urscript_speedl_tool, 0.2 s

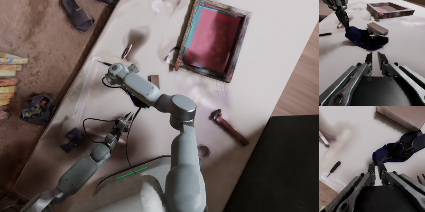R -181 1255 214, 0 100 0, 52 0 -85, 9. L -159 1264 39, 47 52 71, 83 0 -56, 15. Camera 1321, 0 100 7, 100 0 0

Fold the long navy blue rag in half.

speedl(in_tool([0.000, 0.000, 0.000, 0.00, 0.00, 0.00]), a=5) # right
rq_move(255) # right
speedl(in_tool([0.006, 0.004, 0.028, -0.06, 0.01, 0.01]), a=5) # left
rq_move(219) # left
